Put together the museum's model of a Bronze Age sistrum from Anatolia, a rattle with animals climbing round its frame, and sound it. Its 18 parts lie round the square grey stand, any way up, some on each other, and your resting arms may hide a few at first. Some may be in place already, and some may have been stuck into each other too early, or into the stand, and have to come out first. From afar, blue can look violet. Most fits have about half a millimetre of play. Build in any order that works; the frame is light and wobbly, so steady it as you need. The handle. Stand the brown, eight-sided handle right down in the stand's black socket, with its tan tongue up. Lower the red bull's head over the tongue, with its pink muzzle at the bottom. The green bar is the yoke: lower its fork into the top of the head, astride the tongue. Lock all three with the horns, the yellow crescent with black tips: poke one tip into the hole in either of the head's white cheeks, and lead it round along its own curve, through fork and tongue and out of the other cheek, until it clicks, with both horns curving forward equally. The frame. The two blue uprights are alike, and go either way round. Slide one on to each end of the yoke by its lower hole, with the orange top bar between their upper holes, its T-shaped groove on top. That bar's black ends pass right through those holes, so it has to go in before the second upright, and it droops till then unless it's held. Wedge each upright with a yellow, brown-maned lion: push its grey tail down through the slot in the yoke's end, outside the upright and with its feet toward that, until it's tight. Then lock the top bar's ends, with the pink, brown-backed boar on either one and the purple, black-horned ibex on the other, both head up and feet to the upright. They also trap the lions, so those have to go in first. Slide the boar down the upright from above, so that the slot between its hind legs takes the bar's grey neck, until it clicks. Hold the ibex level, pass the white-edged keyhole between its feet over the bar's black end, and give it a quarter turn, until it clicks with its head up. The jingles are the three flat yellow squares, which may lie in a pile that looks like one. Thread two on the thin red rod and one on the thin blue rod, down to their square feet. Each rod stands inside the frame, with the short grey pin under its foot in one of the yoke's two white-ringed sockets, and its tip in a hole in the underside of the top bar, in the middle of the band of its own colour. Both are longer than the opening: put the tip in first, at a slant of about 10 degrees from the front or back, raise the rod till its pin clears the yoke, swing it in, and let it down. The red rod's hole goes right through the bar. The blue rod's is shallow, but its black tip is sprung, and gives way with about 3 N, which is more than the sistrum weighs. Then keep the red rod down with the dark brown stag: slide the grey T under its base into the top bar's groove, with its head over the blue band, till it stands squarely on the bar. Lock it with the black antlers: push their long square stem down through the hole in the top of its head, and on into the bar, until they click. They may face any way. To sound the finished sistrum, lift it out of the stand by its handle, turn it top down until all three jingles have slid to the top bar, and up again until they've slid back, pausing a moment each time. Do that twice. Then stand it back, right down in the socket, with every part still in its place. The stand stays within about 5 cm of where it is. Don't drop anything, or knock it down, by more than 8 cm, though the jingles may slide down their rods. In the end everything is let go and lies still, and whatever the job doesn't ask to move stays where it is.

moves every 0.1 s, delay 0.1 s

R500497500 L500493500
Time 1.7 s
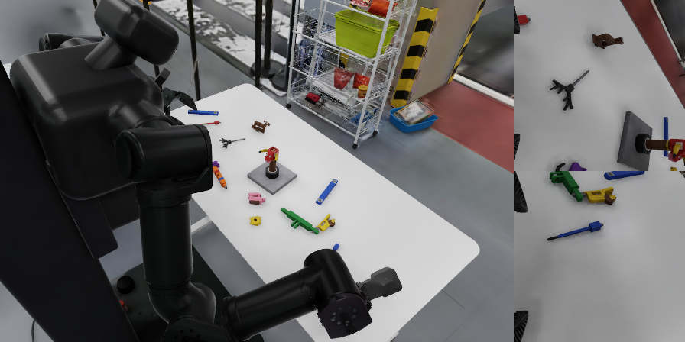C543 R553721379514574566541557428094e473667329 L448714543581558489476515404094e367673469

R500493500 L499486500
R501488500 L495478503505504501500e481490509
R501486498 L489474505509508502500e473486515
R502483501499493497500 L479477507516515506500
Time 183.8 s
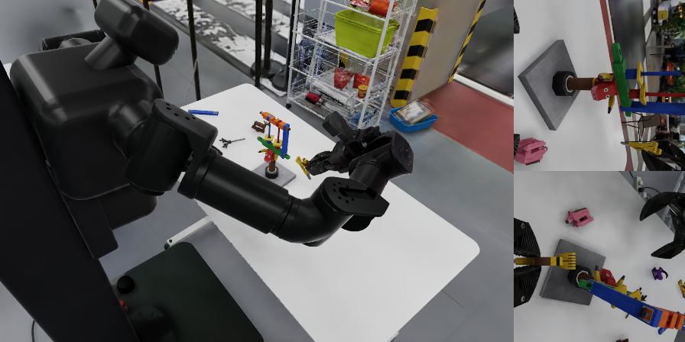C543 R539690460439561551554485583008e530635360 L482715483594532512512500401094e357647508

R485476524510514530493
R483479524509513527493
R484489520505508516493
R484498516502503507493
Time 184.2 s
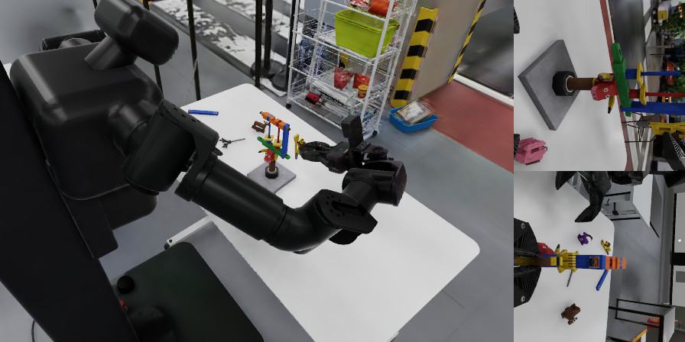C543 R534682469433532567570498571008e527641360 L482715483594532512512500401094e357647508

R490498509
R496499502
hold
hold
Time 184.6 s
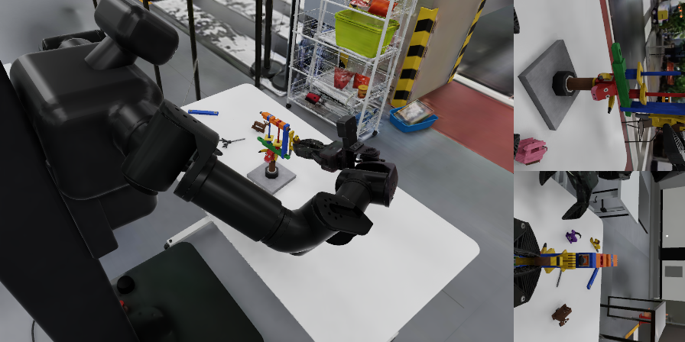C543 R531682472433528569572500570008e526642361 L482715483594532512512500401094e357647508

R498499502
R497500503
R496500503
R495501503
R495502503
R495502503
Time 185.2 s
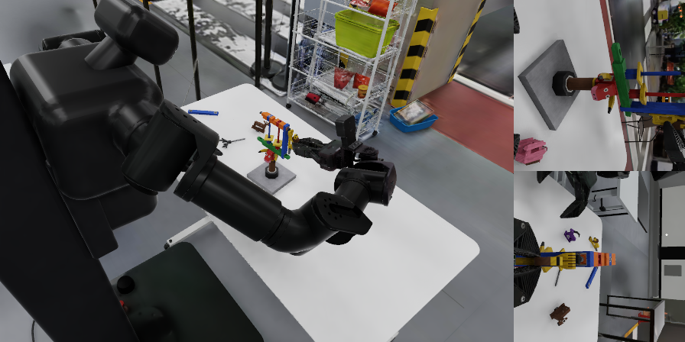C543 R530682473433527569572500570008e526643361 L482715483594532512512500401094e357647508

R495502503
R495502502
R496502501
R498501500
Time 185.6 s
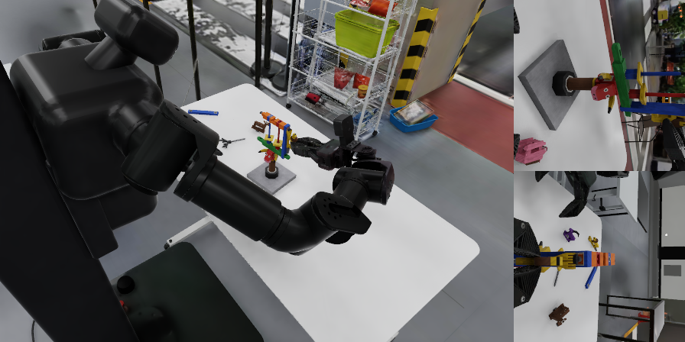C543 R529682474433527569572500570008e526643361 L482715483594532512512500401094e357647508

R498501500
R498501500
R498501500
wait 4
R500502500
R500504500
R500504500
R500504499
R500504499
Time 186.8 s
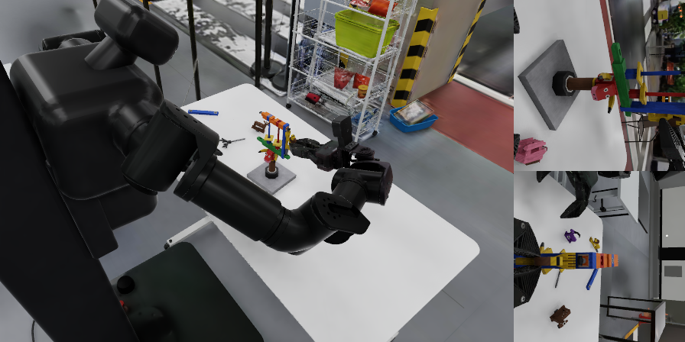C543 R529684474433528569572500570008e525643362 L482715483594532512512500401094e357647508

R501504500
R501502500
hold
hold
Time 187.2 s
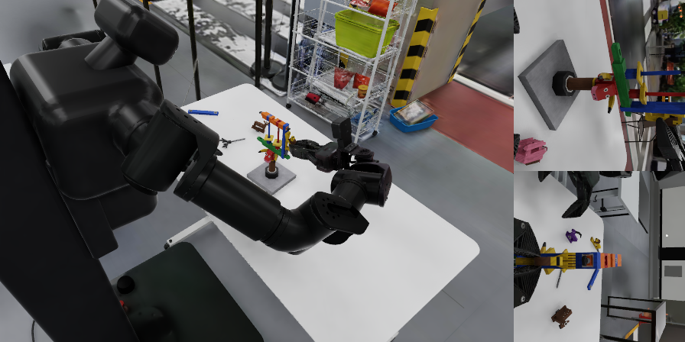C543 R529685475433527569572500570008e525644362 L482715483594532512512500401094e357647508

hold
R500502499
R500504500
R500506500
R500504500
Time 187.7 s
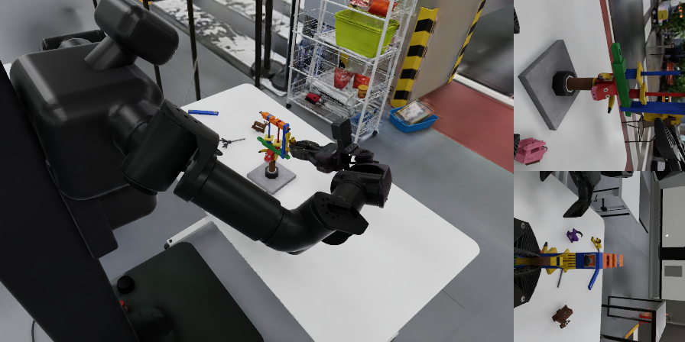C543 R529686474433528569572500570008e525644363 L482715483594532512512500401094e357647508

R500504500
R500504500
R499505500
R499505500
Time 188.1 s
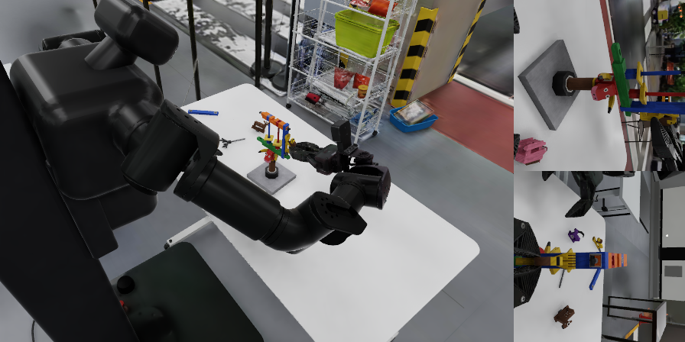C543 R529687475433528569572500570008e524645364 L482715483594532512512500401094e357647508

R500504500
R500505499
R500507499
R500508499
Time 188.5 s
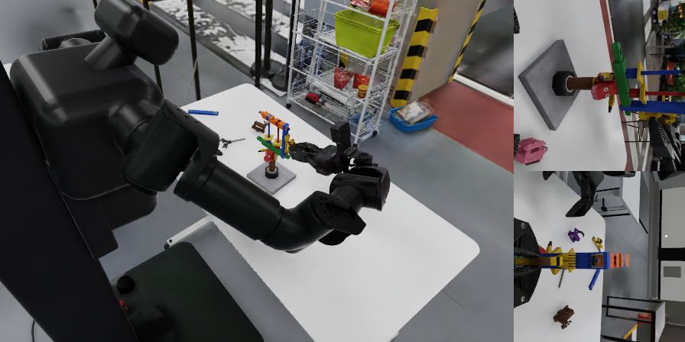C543 R529688475433527569571499570008e524645364 L482715483594532512512500401094e357647508

R500509499
R499509499
R498508499
R498508498
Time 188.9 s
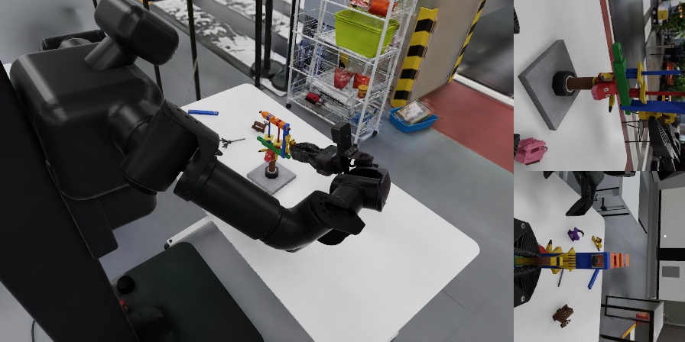C543 R529688475433526569571498570007e524646365 L482715483594532512512500401094e357647508

R498508498
R498508499
R498508499
R498508498
R498508498
R498508499
R498508499
R498508499
R498508499
R498508499
R499506499 L498500507500500503460
R499504499 L496501514500500505460
R499502500 L491499533501501509460
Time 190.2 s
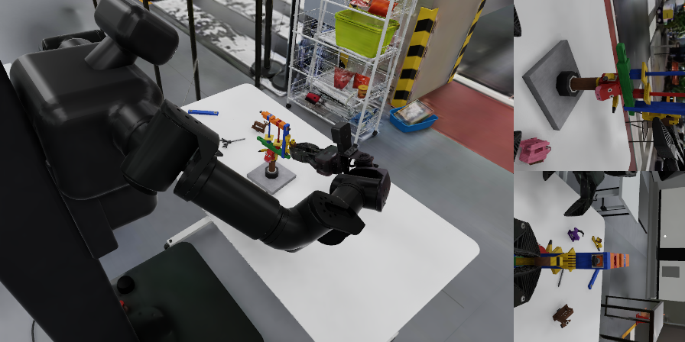C543 R529688475433526569571499570007e524646365 L481716485593535511512500401073e357643510

R500500500 L487499545501503514463
R500501500500500499514 L485496558502503517478
R500501500500500499512 L483495562502503519488
R500501500500500500510 L483495565502503519495
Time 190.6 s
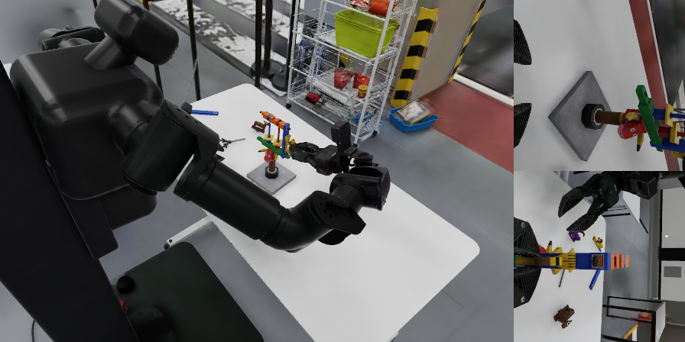C543 R529688475433527569571499570012e524645365 L474718502583556507508501400039e355629518

L485494566502503519500
L484494567502503519500
L484494570502503518500
R505498495 L484494571502502519500
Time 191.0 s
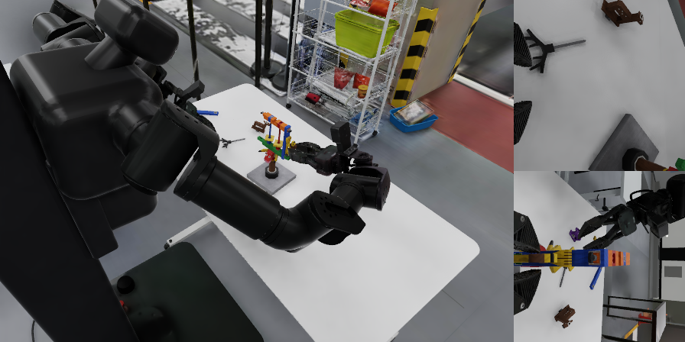C543 R529688475433527569571499570018e524645364 L465719526562578502501502400037e357617523

R510496490 L486494570502502519500
R517494483500502500500 L488493569502502518500
R521492478500504500500 L487494568501501518500
R506502480500512499540 L487495565501501518500e541524508
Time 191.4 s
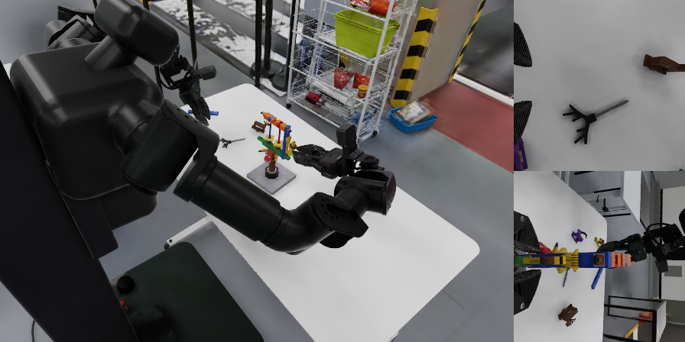C543 R533687470434527570572500569018e524644360 L456719553535594501494503400037e366621526

R489512485499520499540 L485498563501502519500e547517509
R471522484498524501540 L486500555500501517500
R464524486499527501540e473495439 L485500553500501516500
R460527486499527501536e471497449 L488499538500501512500
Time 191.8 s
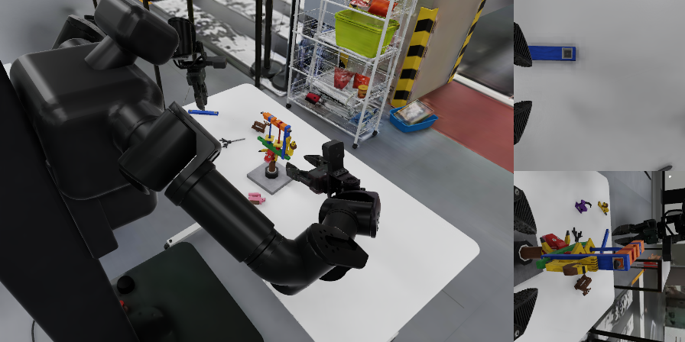C543 R530693464460529587591499542063e519642339 L449719577510600500490501400037e383627529

R460525487499527501524 L492499525501500508500
R462525488499529501512 L496499512501500504500
R459527487499529502500 L499499505
R458528487499528502500 L499499502
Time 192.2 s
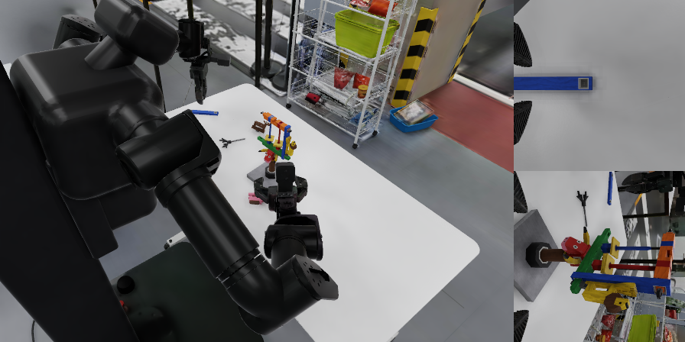C543 R517704460503530595600498498093e508643324 L447718585500600501489501401037e393627530

R460527489500527502500
R469520492500519502500
R478514494499512502500
R493505498500506500500e484510500
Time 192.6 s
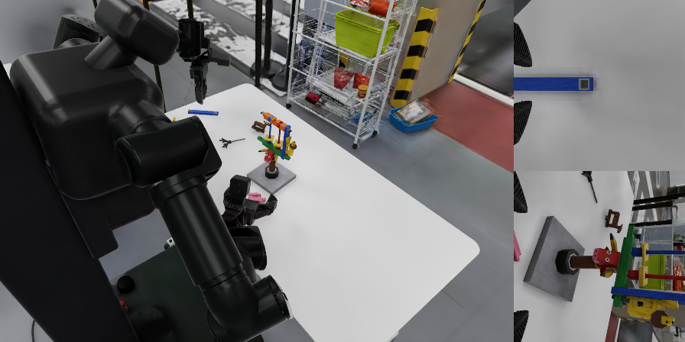C543 R505714456534531589594499465094e496653323 L446718585500600501489501401037e393627530

R495502500e491505499
R503500500
R503500500
hold
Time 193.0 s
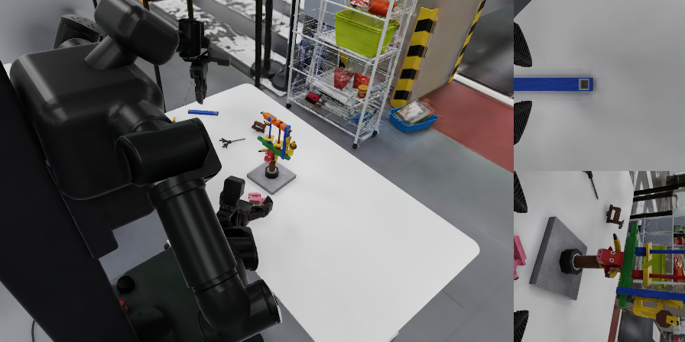C543 R503714455536531588592500462094e492655323 L446718585500600501489501401037e393627530

hold
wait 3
L500507500
L500514500
L501524498
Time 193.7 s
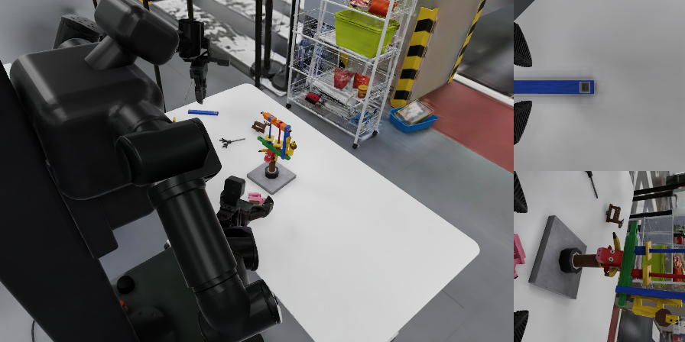C543 R503714455536531588592500462094e492655323 L446720586500600501489501401037e394628530

L501529498
L500524497
L499517497
L501512499
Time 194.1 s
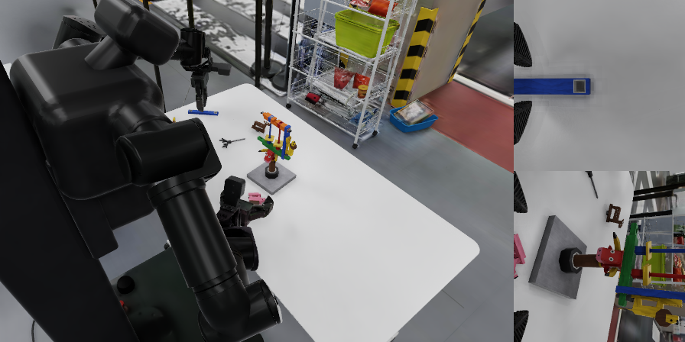C543 R503714455536531588592500462094e492655323 L446729586499600501489501401037e397631528

L501510498
L501506498
L501503498
L501501499499500499464
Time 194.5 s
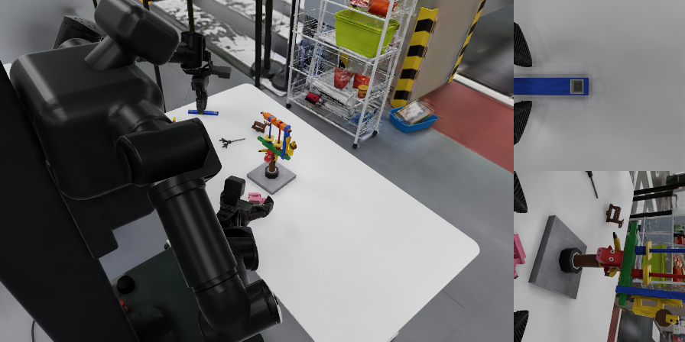C543 R503714455536531588592500462094e492655323 L446732586499600501489501401037e399633528

L501501499499500499464
L501501498499500500474
L501501499500500500484
L501501499500500500484
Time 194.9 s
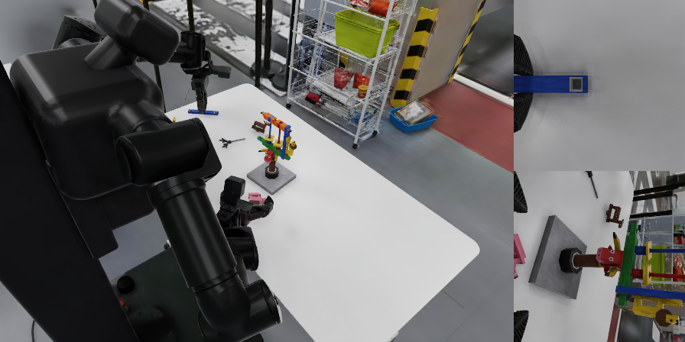C543 R503714455536531588592500462094e492655323 L446732586500600500489500401018e399633528

L500501499500500500484
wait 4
L500495499
L500489499
L502476498499501498490
L505465496499502496490
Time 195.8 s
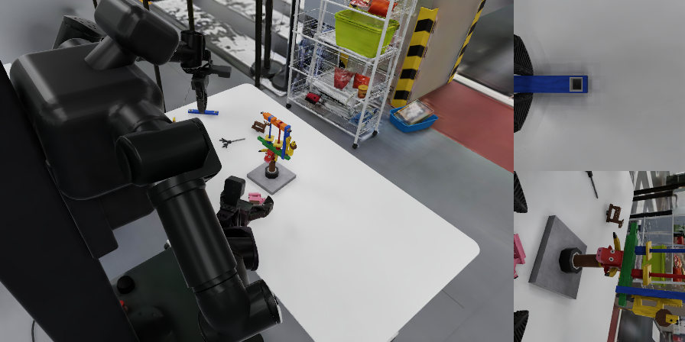C543 R503714455536531588592500462094e492655323 L446730584500600499489499401018e396632528

L516464482496504488490
L527467468493506481490
L529472459491508478490
L532474454489510476490
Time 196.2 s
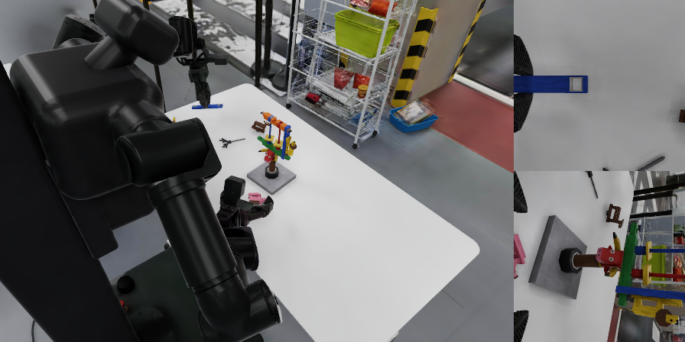C543 R503714455536531588592500462094e492655323 L454717574519598490482494402018e384627529

L531475453489510475490
L530476453489509475490e471501491
L529477452489509475490e478506491
L530477452488509475490
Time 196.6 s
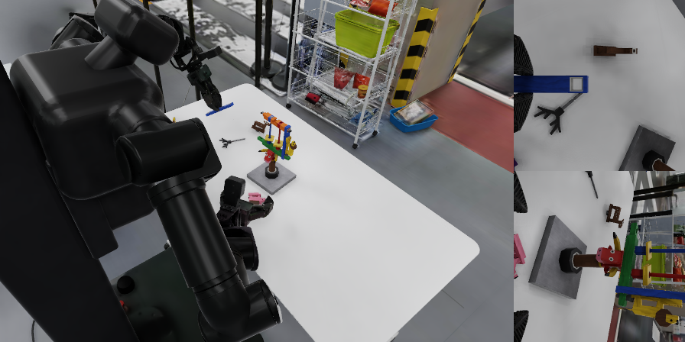C543 R503714455536531588592500462094e492655323 L469706553551580469464487408018e371626527

L528478453489509476490
L529479453489509476490
L530480451488509476490
L531479451488509475490
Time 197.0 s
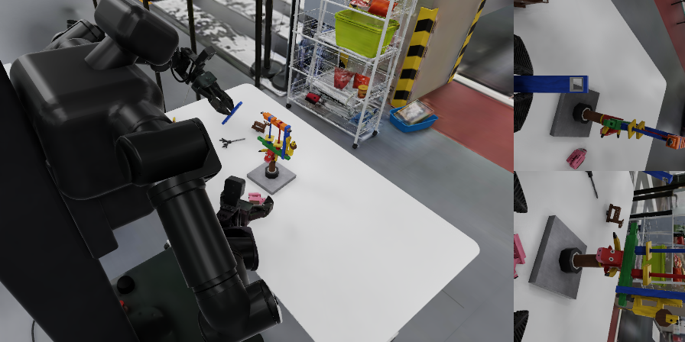C543 R503714455536531588592500462094e492655323 L482696532569551449447489416018e369632523

L531478452488509475490
L531478453488509475490e528549477
L529483460490507480490e529544476
L527487467492505485490
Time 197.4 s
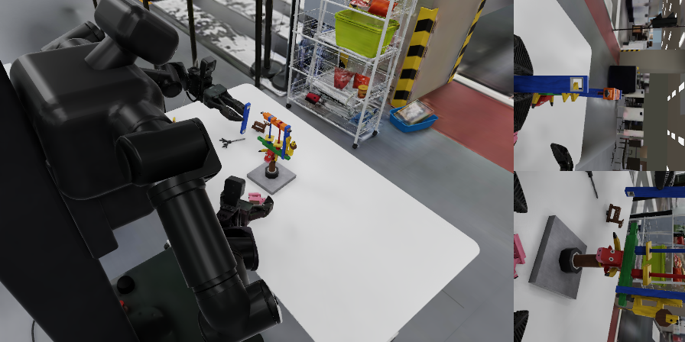C543 R503714455536531588592500462094e492655323 L495687510573514433432496426018e377648517

L520491479497502491490
L516495486499501496490
L507497494
L503498498
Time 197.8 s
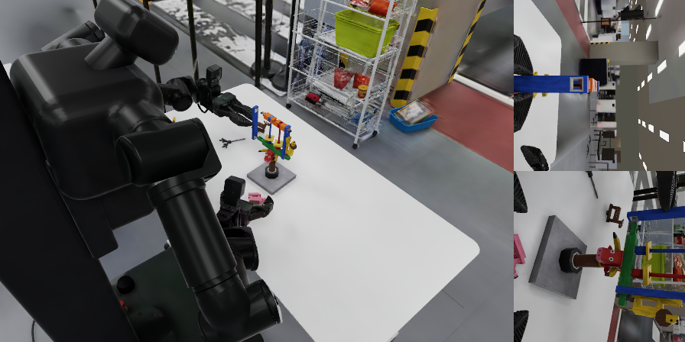C543 R503714455536531588592500462094e492655323 L502684502571502430430500429018e384656512

hold
hold
hold
hold
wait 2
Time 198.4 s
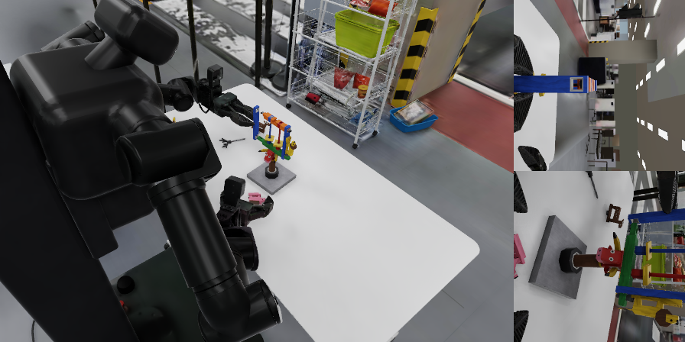C543 R503714455536531588592500462094e492655323 L503684501571502430430500429018e385656512

hold
L501500499502501501490
L501500498503502502490
L503497497
L505498495
L505499495
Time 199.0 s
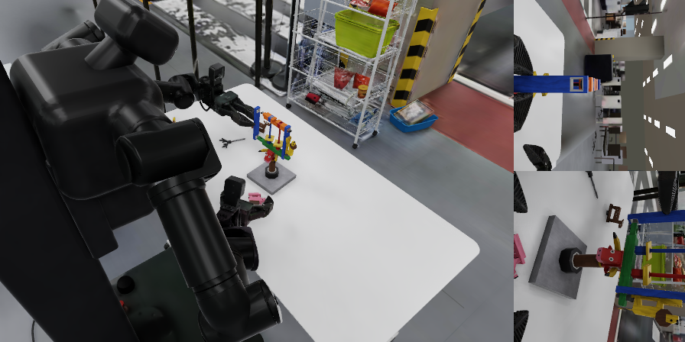C543 R503714455536531588592500462094e492655323 L503684501570505429429501430018e385655513

L504498495
L504498495
L504499495
L504499495
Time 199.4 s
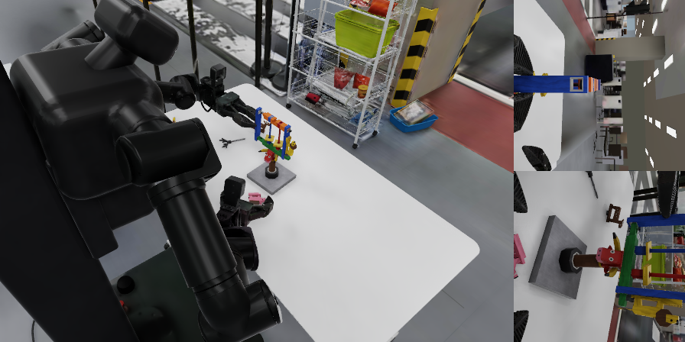C543 R503714455536531588592500462094e492655323 L504685500570505429429501430018e385655512

L504499495
L504499495
L504499494
L503499495
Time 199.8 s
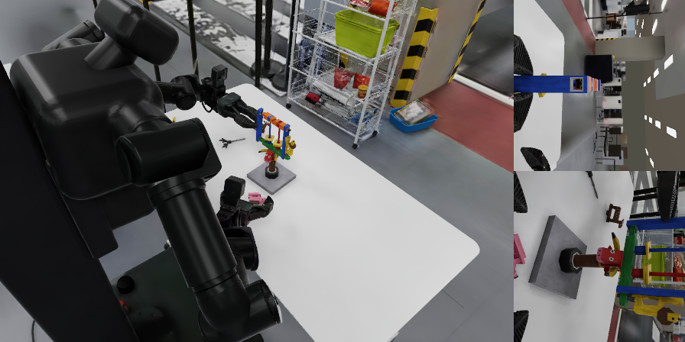C543 R503714455536531588592500462094e492655323 L505685499570505429429501430018e386656512

L502499497
L501499498
L501499498
L501499498
L501499499
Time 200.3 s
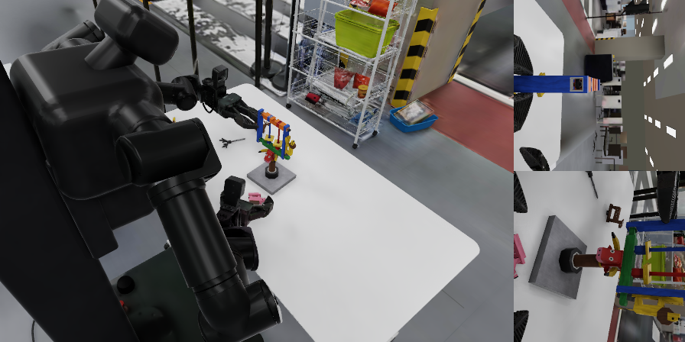C543 R503714455536531588592500462094e492655323 L506685498570505429428501430018e386656512

hold
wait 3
L501499498
L503499496
L504500495
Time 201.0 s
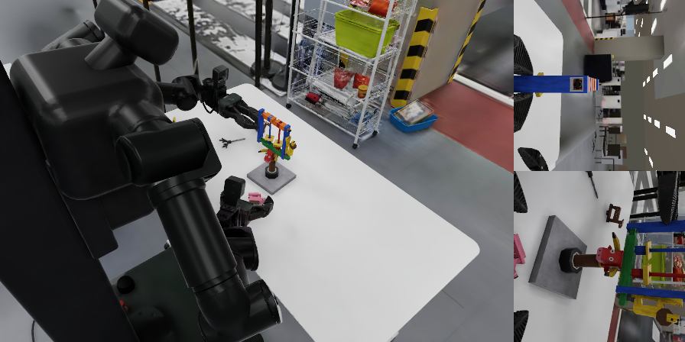C543 R503714455536531588592500462094e492655323 L506684498570505429428501430018e387656512

L504500495
L504500496
L504500496
L504500496
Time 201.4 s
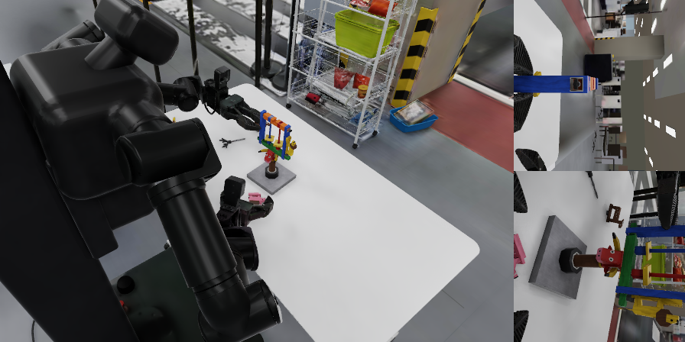C543 R503714455536531588592500462094e492655323 L508684496570505429428501430018e387656512

L503500497
L501500498
hold
hold
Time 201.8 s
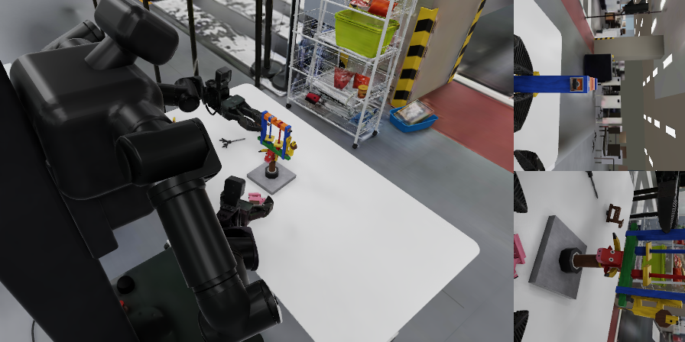C543 R503714455536531588592500462094e492655323 L509684495570505429428501430018e388657511

hold
L500500500500500500514
L500500500500500500512
L500500500500500500510
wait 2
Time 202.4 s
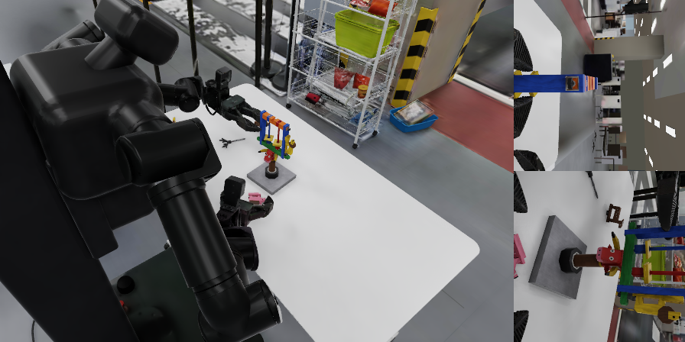C543 R503714455536531588592500462094e492655323 L509684495570505429428501430027e388657511

hold
hold
L495500504
L491500509
L481500520
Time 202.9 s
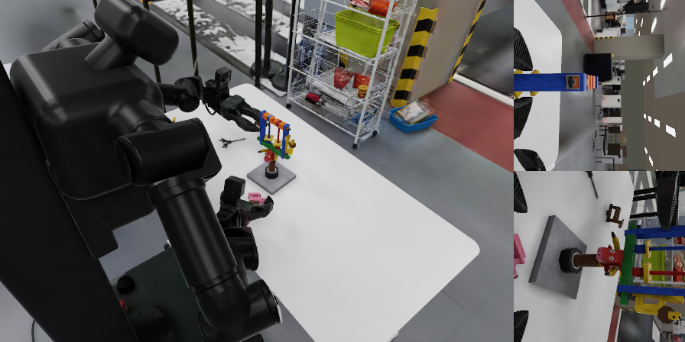C543 R503714455536531588592500462094e492655323 L508684495569505428428501431028e387656512

L474500529501500501500
L462508537509503505500
L455513540515506507500
L452515544518507508500
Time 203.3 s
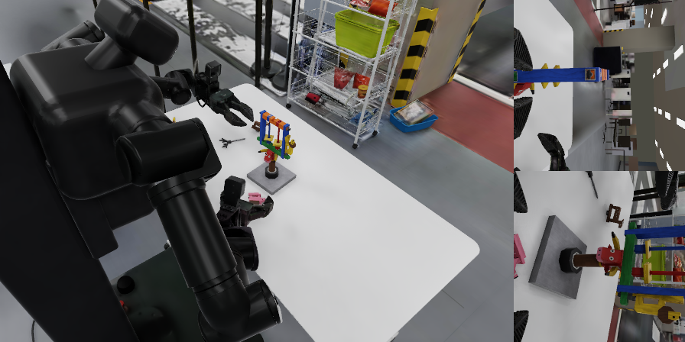C543 R503714455536531588592500462094e492655323 L495687506565513426425503434028e382652515

L453516543519507509500
L453517543520507509500e490483509
L452516542520508509500e492486507
L453515541519508509500
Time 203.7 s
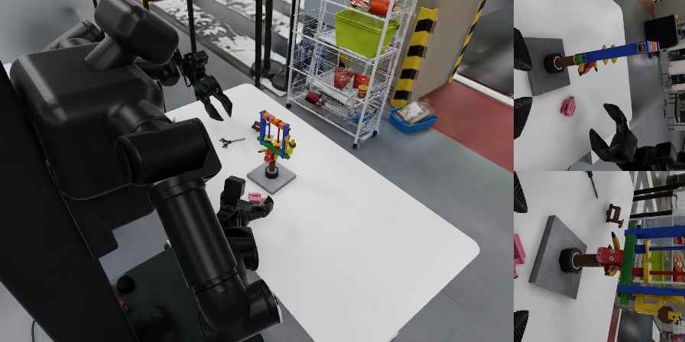C543 R503714455536531588592500462094e492655323 L475695522552543426416509446028e378643520

L452516542519507509500
L452516542519507509500
L451517541519508510500
L452516540519508510500
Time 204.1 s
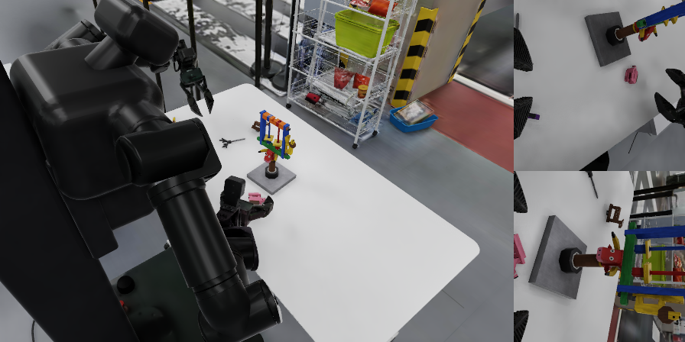C543 R503714455536531588592500462094e492655323 L454702538536568436409511460028e375637523

L452516540519508510500
L450517540520509510500
L451516540519508509500
L455514537517507508500
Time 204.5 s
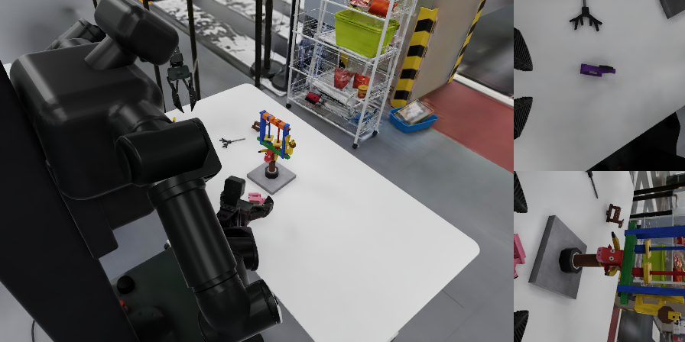C543 R503714455536531588592500462094e492655323 L434710555517588456403506476028e373632525

L459513533516506508500
L471509523511505506500
L481505513506503504500
L492502506503501501500
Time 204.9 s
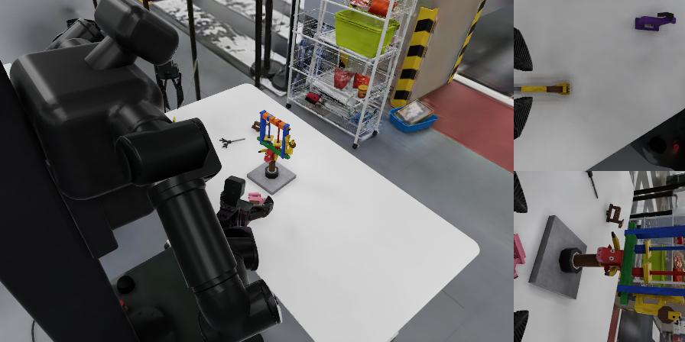C543 R503714455536531588592500462094e492655323 L420715566505596473401501485028e371629525

L497500502
hold
hold
hold
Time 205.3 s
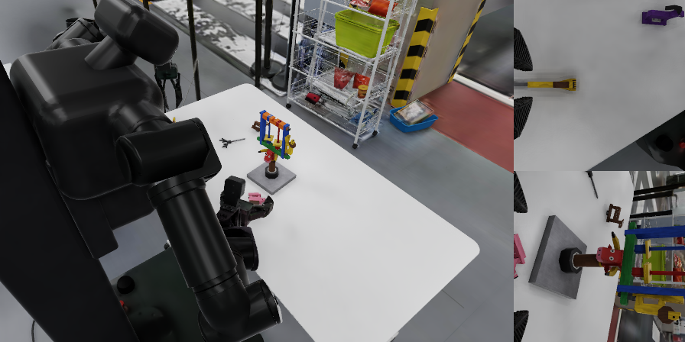C543 R503714455536531588592500462094e492655323 L419715567504597475401500485028e370628525

L500507498
L500514496
L500522493
L500527492
L500523492
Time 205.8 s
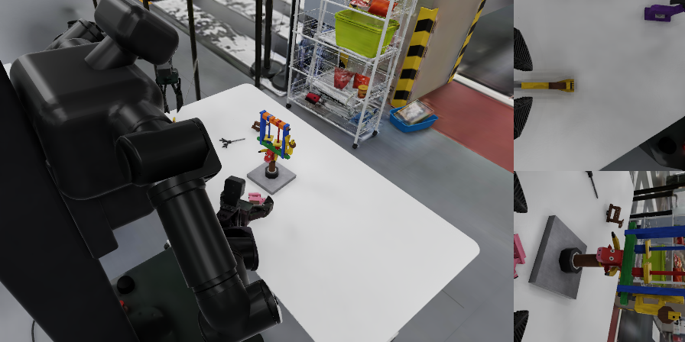C543 R503714455536531588592500462094e492655323 L419723566505597476401501486028e371631525

L499516494
L499511497
L499510497
L499506498
